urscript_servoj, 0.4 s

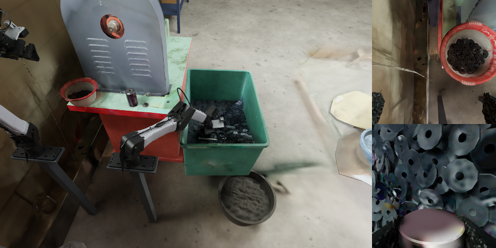R joints -36 195 146 -11 -4 45, 494 -570 142, 44 -25 -86, -89 -22 -39, 54. L joints 12 77 100 -84 5 11, 275 267 759, 49 2 -87, 1 -100 -2, 94. Camera -460 -504 1258, 66 7 -75, 11 -99 0
servoj([-0.6310, 3.4020, 2.5550, -0.1941, -0.0612, 0.7788]) # right
rq_move(108) # right
servoj([0.2150, 1.3373, 1.7402, -1.4665, 0.0911, 0.1864]) # left
rq_move(0) # left

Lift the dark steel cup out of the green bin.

servoj([-0.6456, 3.1825, 2.2440, -0.1279, -0.0920, 0.7738]) # right
rq_move(218) # right
